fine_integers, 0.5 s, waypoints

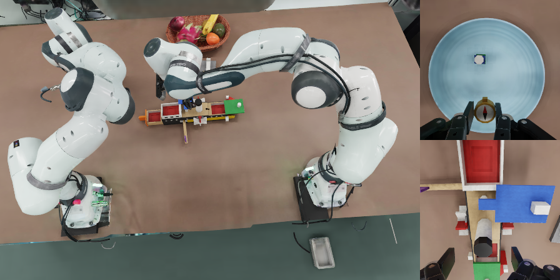R 341 19 171, 1 -31 -95, 100 2 0, 74. L 582 509 80, -1 1 -100, 3 100 1, 28. Camera -203 -15 1121, 34 -2 -94, -8 -100 -1
34065,1922,17081,20268,20689,-3249,7405,58203,50939,7997,-503,-31313,-117,2832

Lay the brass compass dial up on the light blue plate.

34013,820,14425,20337,20658,-3230,7449,58339,51030,5651,-535,-31338,-92,0
